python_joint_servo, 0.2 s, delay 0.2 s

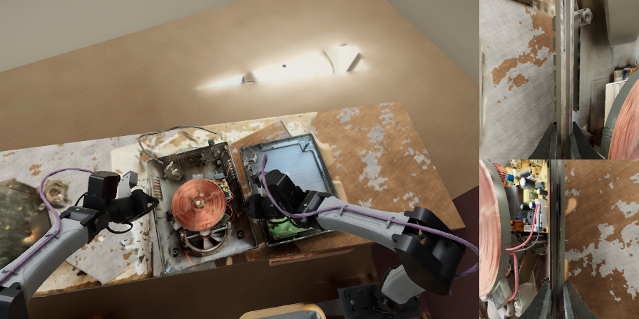R joints 44 99 58 -6 -14 48, 289 -61 104, 30 63 -72, 13 -77 -62, 7. L joints -19 92 53 -18 25 -38, 339 208 105, 34 -56 -75, 8 -78 62, 7. Camera 5 -1 951, 46 -7 -88, -14 -99 0
right.servo_j([0.774, 1.732, 1.005, -0.110, -0.239, 0.845])
right.gripper.move(0.007)
left.servo_j([-0.333, 1.608, 0.932, -0.307, 0.435, -0.665])
left.gripper.move(0.007)

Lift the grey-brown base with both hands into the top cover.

right.servo_j([0.592, 1.599, 0.871, -0.156, -0.387, 0.720])
right.gripper.move(0.000)
left.servo_j([-0.512, 1.757, 1.074, -0.232, 0.341, -0.837])
left.gripper.move(0.000)
